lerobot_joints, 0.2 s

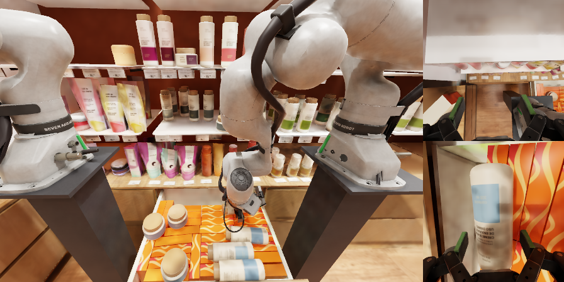R joints 108 79 -18 -112 -75 174 -96, 67 -142 230, 42 -10 -90, -91 -13 -41, 87. L joints 27 -86 32 -157 15 97 39, 137 683 956, 49 -1 -87, 1 -100 2, 91. Camera -427 -3 851, 89 -3 -46, -2 -100 1
{"right_j1.pos": 107.9, "right_j2.pos": 78.5, "right_j3.pos": -17.8, "right_j4.pos": -112.4, "right_j5.pos": -74.7, "right_j6.pos": 174.4, "right_j7.pos": -96.4, "right_grip.pos": 95, "left_j1.pos": 26.7, "left_j2.pos": -86.3, "left_j3.pos": 32.3, "left_j4.pos": -157.0, "left_j5.pos": 15.2, "left_j6.pos": 97.0, "left_j7.pos": 38.6, "left_grip.pos": 100}

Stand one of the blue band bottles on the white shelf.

{"right_j1.pos": 107.9, "right_j2.pos": 78.5, "right_j3.pos": -17.8, "right_j4.pos": -112.4, "right_j5.pos": -74.7, "right_j6.pos": 174.4, "right_j7.pos": -96.4, "right_grip.pos": 51, "left_j1.pos": 26.7, "left_j2.pos": -86.3, "left_j3.pos": 32.3, "left_j4.pos": -157.0, "left_j5.pos": 15.2, "left_j6.pos": 97.0, "left_j7.pos": 38.6, "left_grip.pos": 100}
